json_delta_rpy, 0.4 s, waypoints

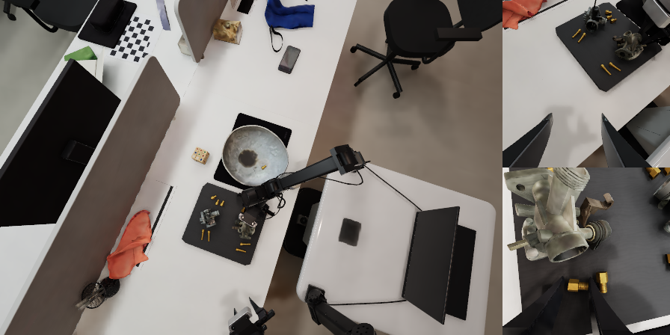R 371 69 29, 14 52 -84, 98 -19 5, 32. L 286 377 168, 54 -39 -74, -58 -81 0, 60. Camera 378 61 967, 6 -19 -98, -94 -34 1

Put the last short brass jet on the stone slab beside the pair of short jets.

{"right": {"position": {"x": 1.8, "y": 1.0, "z": 4.0}, "rotation": {"roll": 0.2, "pitch": -0.7, "yaw": -0.1}}, "left": {"position": {"x": 0.1, "y": 0.0, "z": 0.3}, "rotation": {"roll": 0.0, "pitch": 0.1, "yaw": 0.0}, "grip": 0.69}}
